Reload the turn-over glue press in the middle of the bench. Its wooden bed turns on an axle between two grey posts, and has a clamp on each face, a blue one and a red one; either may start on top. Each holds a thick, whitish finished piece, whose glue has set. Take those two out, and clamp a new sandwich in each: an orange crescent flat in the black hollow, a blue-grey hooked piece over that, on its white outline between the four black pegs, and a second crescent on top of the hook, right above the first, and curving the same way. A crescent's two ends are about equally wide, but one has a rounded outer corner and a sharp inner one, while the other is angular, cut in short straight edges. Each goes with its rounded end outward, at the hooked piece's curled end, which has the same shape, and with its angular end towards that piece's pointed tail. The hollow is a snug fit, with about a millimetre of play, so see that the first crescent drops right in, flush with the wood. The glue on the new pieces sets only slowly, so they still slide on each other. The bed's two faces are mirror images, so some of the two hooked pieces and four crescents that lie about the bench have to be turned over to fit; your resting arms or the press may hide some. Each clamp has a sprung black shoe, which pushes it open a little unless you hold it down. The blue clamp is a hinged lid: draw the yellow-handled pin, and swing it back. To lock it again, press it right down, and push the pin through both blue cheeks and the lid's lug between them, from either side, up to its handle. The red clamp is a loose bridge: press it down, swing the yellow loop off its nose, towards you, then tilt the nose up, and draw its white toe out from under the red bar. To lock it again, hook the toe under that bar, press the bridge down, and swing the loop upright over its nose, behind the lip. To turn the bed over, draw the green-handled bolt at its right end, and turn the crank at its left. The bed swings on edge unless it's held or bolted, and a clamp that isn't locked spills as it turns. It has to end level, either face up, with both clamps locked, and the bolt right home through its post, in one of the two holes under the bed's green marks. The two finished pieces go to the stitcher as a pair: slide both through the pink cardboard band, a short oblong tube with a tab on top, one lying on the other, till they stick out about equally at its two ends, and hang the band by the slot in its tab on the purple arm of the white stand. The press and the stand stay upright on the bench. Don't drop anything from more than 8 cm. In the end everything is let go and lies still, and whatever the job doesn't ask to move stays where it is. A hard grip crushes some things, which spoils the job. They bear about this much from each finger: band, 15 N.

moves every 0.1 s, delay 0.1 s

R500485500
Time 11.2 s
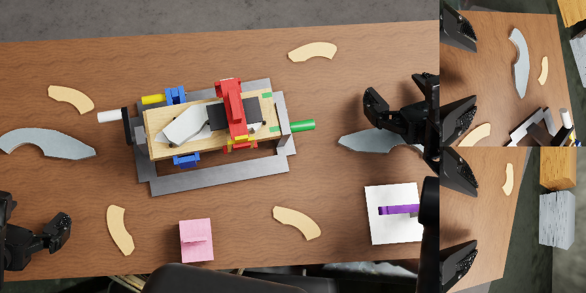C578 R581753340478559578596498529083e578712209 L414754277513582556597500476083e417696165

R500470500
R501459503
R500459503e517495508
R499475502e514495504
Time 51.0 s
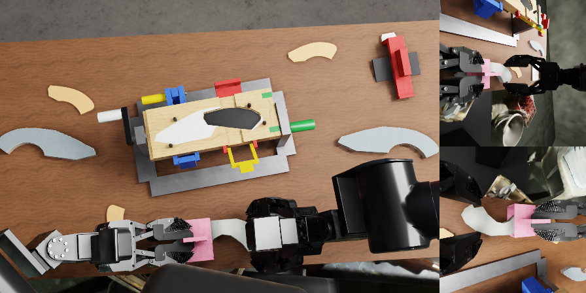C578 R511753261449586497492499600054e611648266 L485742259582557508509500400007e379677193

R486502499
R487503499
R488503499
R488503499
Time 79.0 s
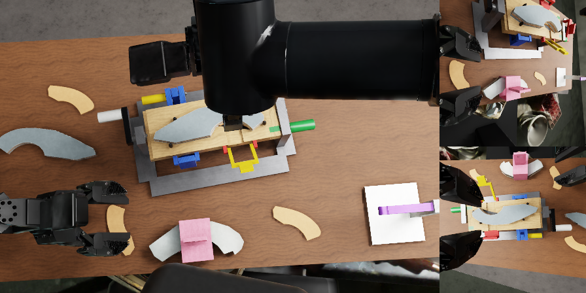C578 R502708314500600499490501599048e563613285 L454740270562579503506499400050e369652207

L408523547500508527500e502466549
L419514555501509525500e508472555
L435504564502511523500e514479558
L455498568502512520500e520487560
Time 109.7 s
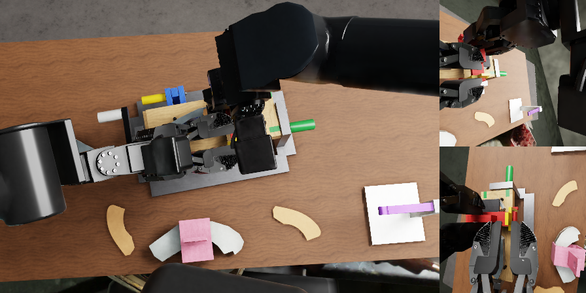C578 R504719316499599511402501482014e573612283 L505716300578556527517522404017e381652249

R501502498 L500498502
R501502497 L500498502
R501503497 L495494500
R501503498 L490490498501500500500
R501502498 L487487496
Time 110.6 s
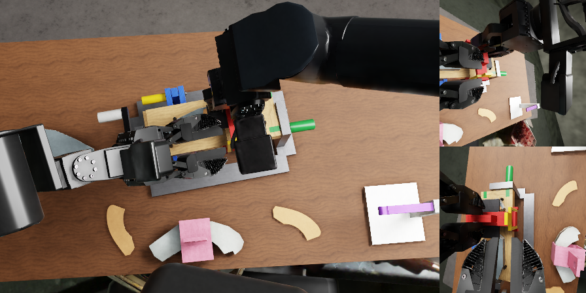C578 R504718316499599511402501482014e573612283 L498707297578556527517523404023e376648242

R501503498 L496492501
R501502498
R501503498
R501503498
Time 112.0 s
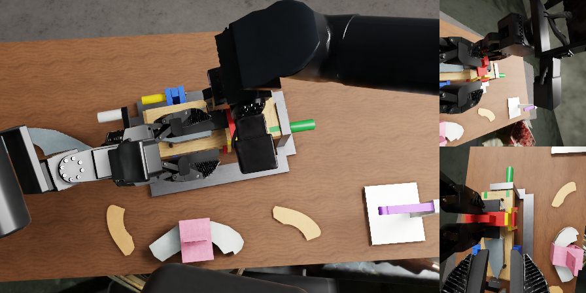C578 R504718316499599511402501481020e573611283 L496704297578556528518524404030e374646239

R501501500500501500508
hold
hold
hold
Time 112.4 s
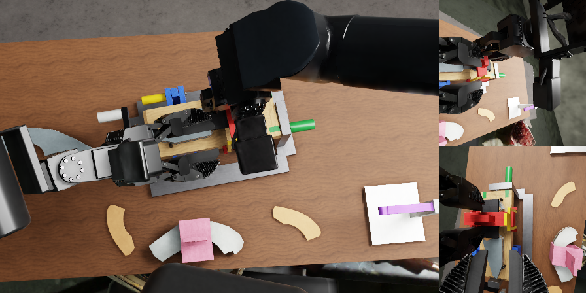C578 R504718315499599511402501482033e573611283 L496704297578556528518524404030e374646239

hold
R500492500
R500485500
R500479501
R501478500
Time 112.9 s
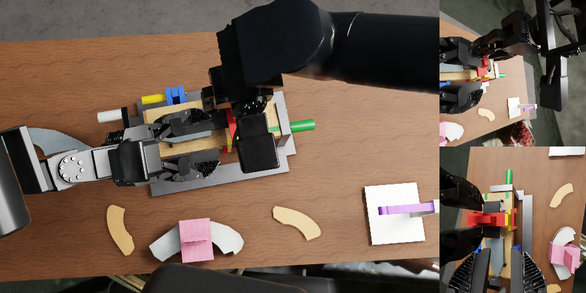C578 R505714315499599510402501482033e574610282 L496704297578556528518524404030e374646239

R505470500501499501516
R508464499501499501516
R504476501501500500512
R500492501501500500505
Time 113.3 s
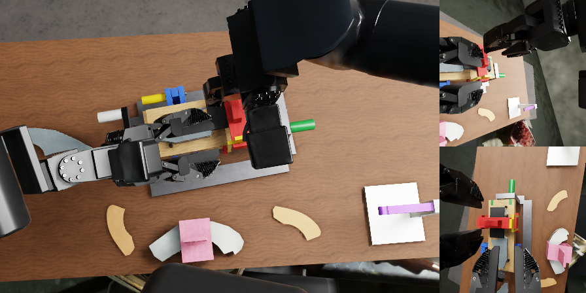C578 R507703315498599511402500482045e578605278 L496704297578556528518524404030e374646239

hold
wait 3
R516497502e512499495
R545492503e534499485
R551492502e539500482
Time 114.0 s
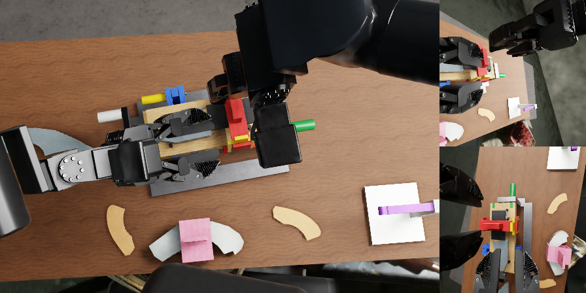C578 R512701315498599511402500481048e581604276 L496704297578556528518524404030e374646239

R526496500e520501490
R505499498
hold
hold
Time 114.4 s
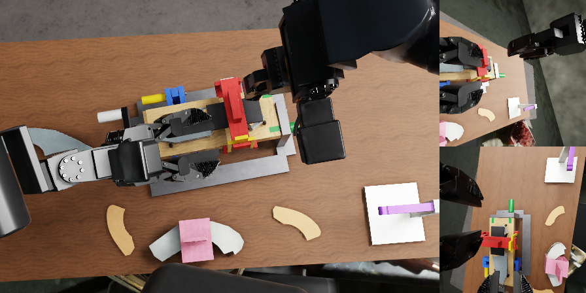C578 R522700316498599511402500482048e590604272 L496704297578556528518524404030e374646238

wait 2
L492504508e498500496
L467514528501497501500e495500487
L433529544501495503500e490499475
L404544543500495507500e489499468
L389553527499496511500e490500466
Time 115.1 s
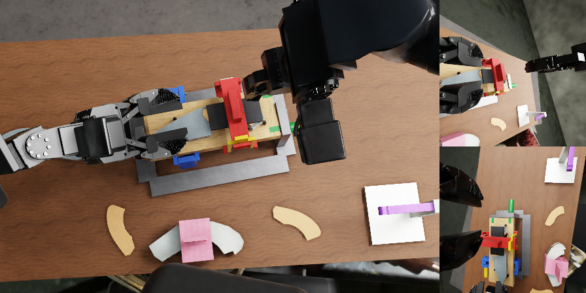C578 R522700316498599511402500482048e590604272 L478711309575558531519526405030e372645232

L398551506497498512500e493501470
L431536495497500509500e496501480
L472516496499500504500e499500493
L495504498
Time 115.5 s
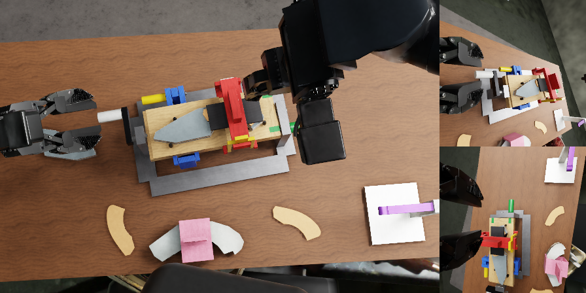C578 R522700316498599511402500482048e590604272 L444727312566568531518526405030e369646222

hold
hold
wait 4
R499501499499502501500e501501500
R497503498496508505500e504503499
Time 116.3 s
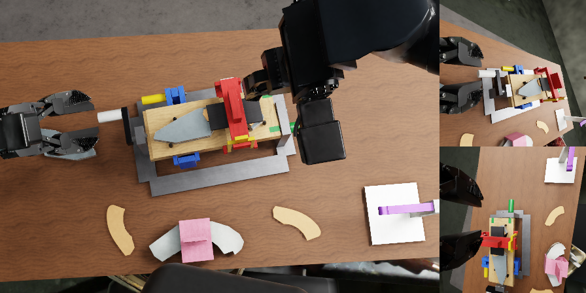C578 R522700315498599511402500482048e590604272 L444728312566568531518526405030e369645221

R495507496493515509500e510506498
R495511497491523512500e515509496
R496513497489529514500e518512494
R501516500487534514500e521514493
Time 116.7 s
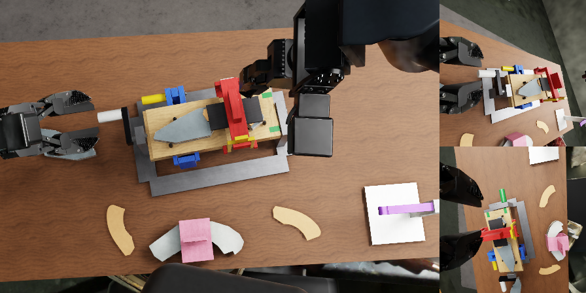C578 R519702314484599502402484509048e595607271 L444728312566568531518526405030e369645221

R507519503485537513500e522515492
R515523504484540511500e522516490
R523527503484540509500e523516488
R529531498484539506500e522516488
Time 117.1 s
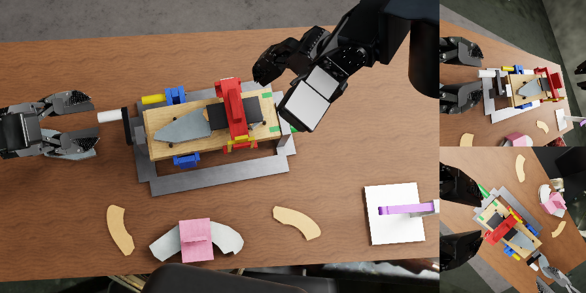C578 R522708316464593496427475564048e603613267 L444728312566568531518526405030e369645221

R532534493483536502500e519516488
R532533487484531500500e516514490
R529529485486525499500e513512490
R523523485489518499500e510509492
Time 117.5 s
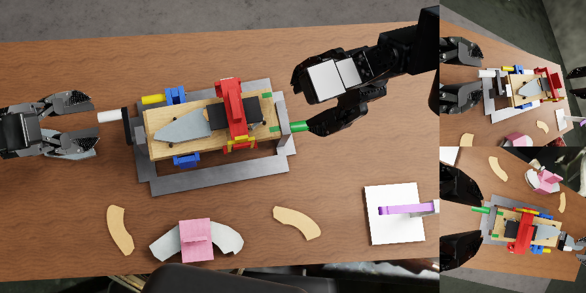C578 R534720313458591494469492595048e611618262 L444728312566568531518526405030e369645221

R514515490494511499500e506505495
R506507495498504499500e502502498
R501502499
hold
